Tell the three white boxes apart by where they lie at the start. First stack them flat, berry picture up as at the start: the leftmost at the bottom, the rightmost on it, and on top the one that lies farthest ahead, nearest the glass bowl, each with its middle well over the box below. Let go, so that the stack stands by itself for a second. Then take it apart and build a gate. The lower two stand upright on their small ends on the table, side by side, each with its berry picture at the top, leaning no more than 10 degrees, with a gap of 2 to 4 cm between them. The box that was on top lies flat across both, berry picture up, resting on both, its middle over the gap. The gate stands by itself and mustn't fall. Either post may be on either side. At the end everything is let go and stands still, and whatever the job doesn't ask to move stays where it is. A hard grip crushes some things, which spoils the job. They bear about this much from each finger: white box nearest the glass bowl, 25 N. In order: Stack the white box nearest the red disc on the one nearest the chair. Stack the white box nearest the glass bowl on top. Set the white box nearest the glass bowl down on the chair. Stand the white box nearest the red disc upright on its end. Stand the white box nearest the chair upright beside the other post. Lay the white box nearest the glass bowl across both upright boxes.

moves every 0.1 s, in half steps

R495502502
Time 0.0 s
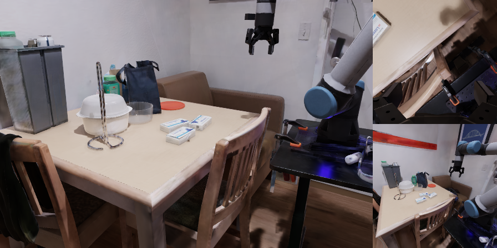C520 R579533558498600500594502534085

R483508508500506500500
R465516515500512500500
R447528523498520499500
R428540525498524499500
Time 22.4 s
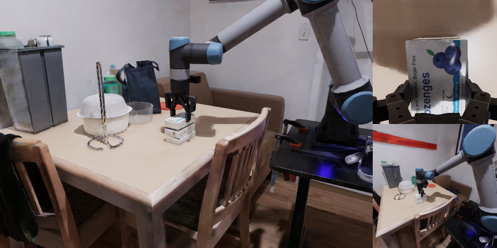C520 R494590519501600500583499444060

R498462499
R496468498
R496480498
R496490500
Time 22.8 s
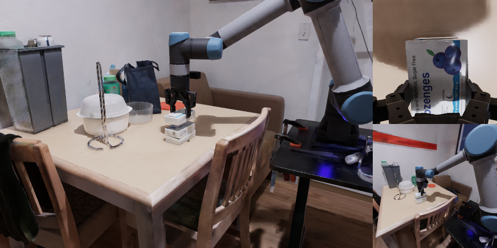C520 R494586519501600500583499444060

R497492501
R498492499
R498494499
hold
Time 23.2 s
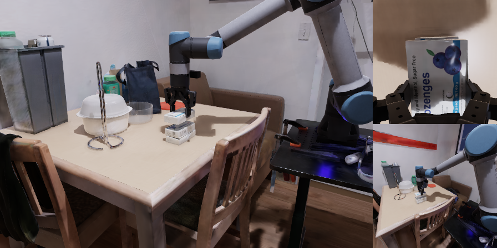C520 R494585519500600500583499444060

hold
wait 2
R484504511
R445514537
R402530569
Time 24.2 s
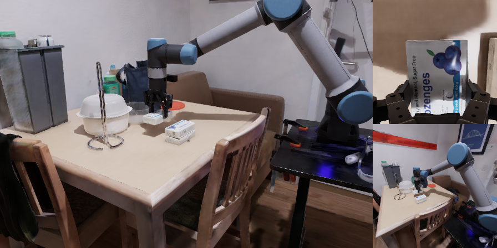C520 R470593537499600499583500445060

R495514511
R504510502
R502510501
R502510501
R502510501
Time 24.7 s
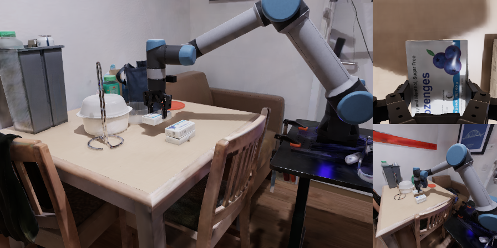C520 R470593538499600499583500445060

R502508501
R502506501
R502504501
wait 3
R500512500
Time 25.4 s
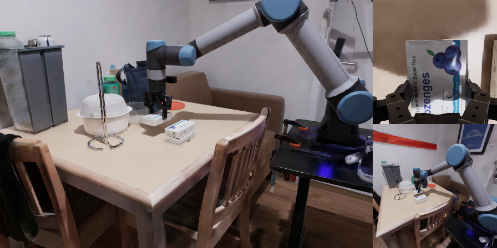C520 R470594538499600499583500445060

R500524500
R500534500
R500534500
R500534500
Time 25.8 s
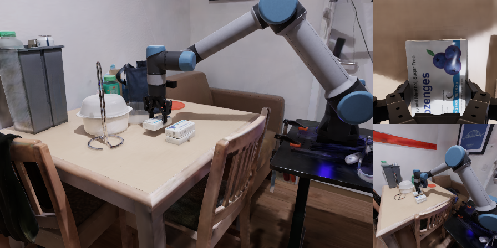C520 R470600538499600499583500445060

R502532501
R502532501
R500528500
R501520498
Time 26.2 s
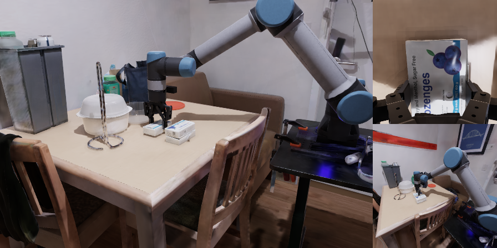C520 R470605538499600499583500445060

R501512498
R501508498
R500506500
R500504500500500500525
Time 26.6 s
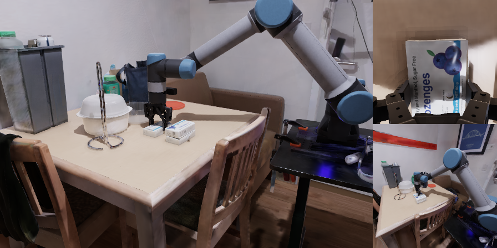C520 R470607538499600499583500445060

R501502498500500500525
R501500498500500500524
R501500498500500500512
R500488500
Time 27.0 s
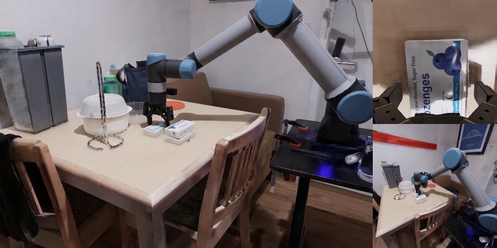C520 R470607538500600499583500444085

R500476500
R498464499
R496458500
R496456500
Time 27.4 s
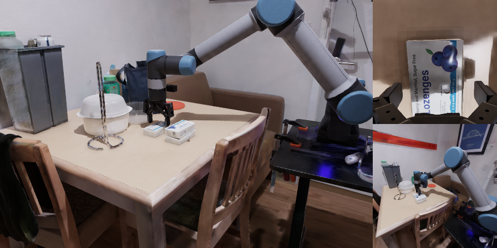C520 R470603538500600498583499444085

R496456500
R496454500
R496452500
R496462500
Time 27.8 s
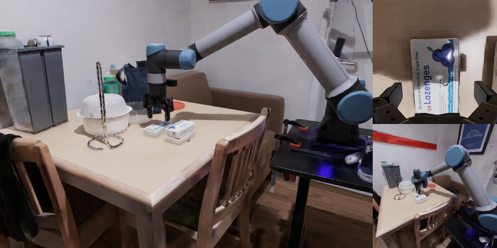C520 R470598538501600498583499444085

R496474500
R496484500
R496486500
R496486500
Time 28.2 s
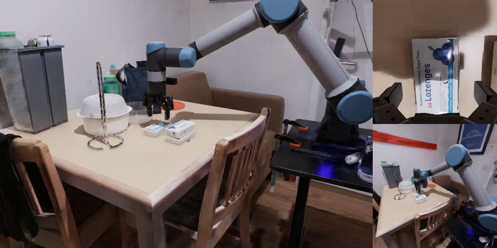C520 R470596538500600498583499444085

R496490500
R497494501
hold
hold
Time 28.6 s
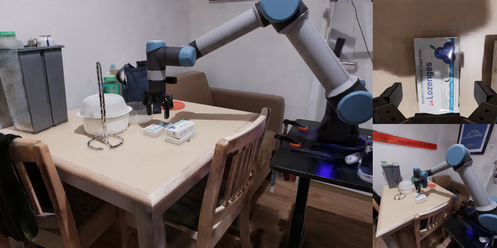C520 R470595538500600499583500444085

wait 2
R505502493504502495500
R523504477512504483500
R546506455524506469500
R567502437538506458500
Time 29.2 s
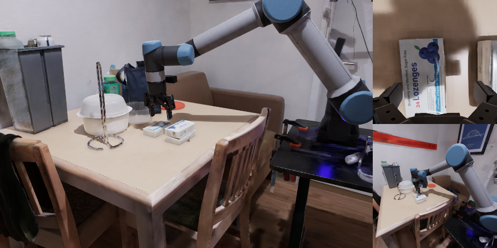C520 R475594533512599509581495442085

R576490431549504452500
R576474431559500454500
R565460437561494461500
R551452444558490471500
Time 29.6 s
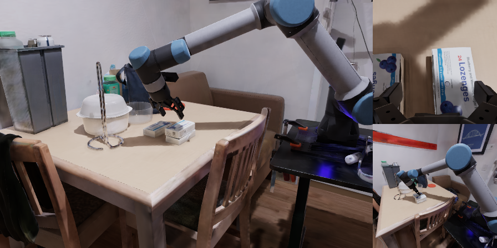C520 R487589522535585539580494440085

R533456455548488480500
R517472470532490488500
R506494487513494495500
R502506496
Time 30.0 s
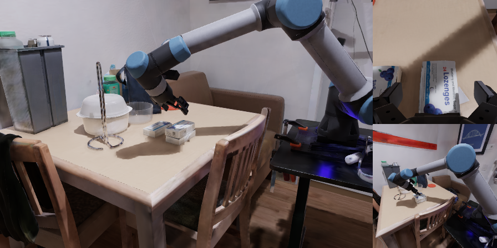C520 R491581516539571559583500445085

R502510501
R502508501
R502508501
R500508500
R500506500
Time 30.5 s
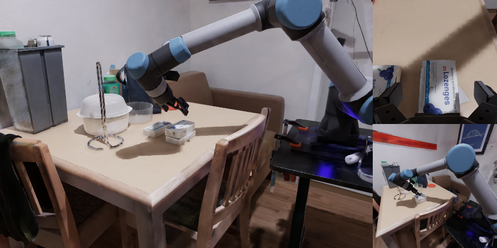C520 R491582516539571559583500445085

R500504500
hold
hold
R500514500
R500526500
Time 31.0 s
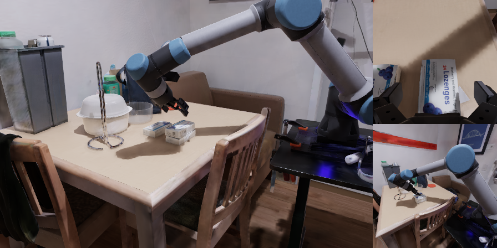C520 R491582516539571559583500445085

R500534500
R501534498
R503534499
R503534499
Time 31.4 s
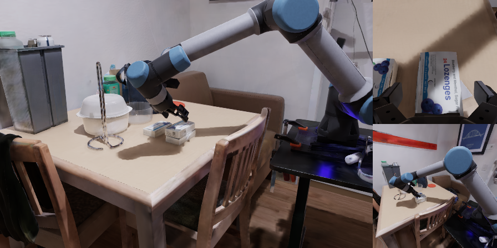C520 R491589515539571559583500445085

R502534501
R500532500
R500532500
R500528500
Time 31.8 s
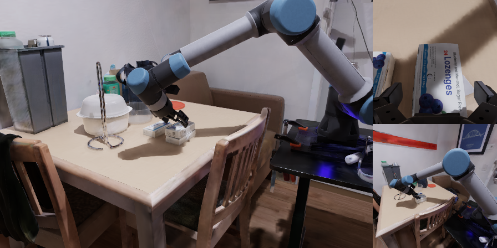C520 R491594515539571559583500445085

R503526499
R503524499
R503522499
R502520501
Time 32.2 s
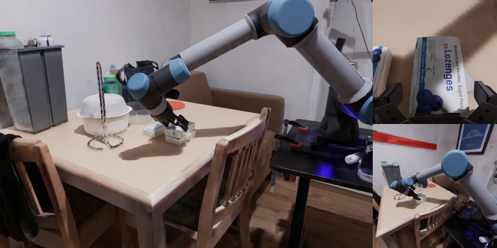C520 R491598515539571559583500445085

R502516501
R502510501501500498472
R502506501501500498472
R500502500500500500472
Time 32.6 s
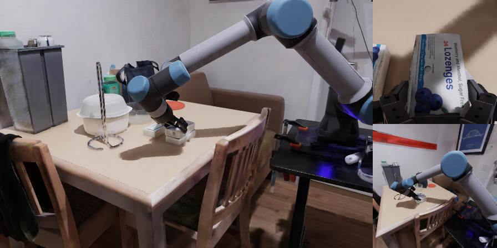C520 R491599515539571559583500445063

R501502498500500500487
hold
hold
hold
